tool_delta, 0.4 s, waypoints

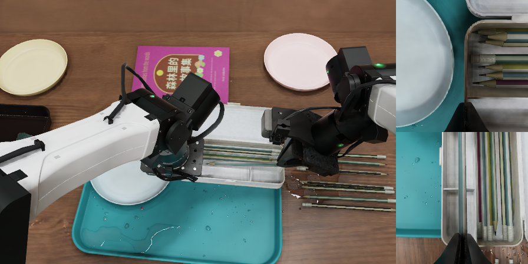R 130 602 300, -51 86 0, 9 5 99, 5. L -64 638 313, 0 97 23, 100 2 -9, 2. Camera 729, -3 85 52, 100 4 0

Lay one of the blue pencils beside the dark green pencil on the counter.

R501508477498505498497 L500500500500500500498
